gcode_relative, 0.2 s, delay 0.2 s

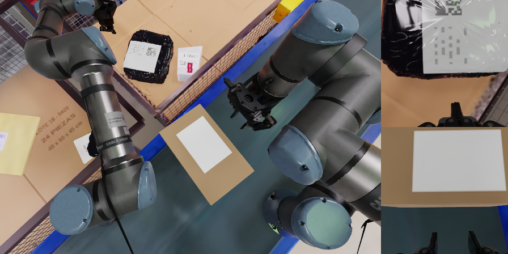R 254 -117 608, -19 22 -96, 77 63 0, 39. L 863 484 245, -3 -14 -99, -99 16 1, 0. Camera 75 -1 1147, 27 4 -96, 5 -100 -2

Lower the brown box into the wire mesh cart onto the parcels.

T1 G91 G1 X0.0 Y0.0 Z0.0 A0.1 B0.0 C-0.1 S39.0
T2 G91 G1 X0.0 Y0.0 Z0.0 A0.0 B0.0 C0.0 S0.0
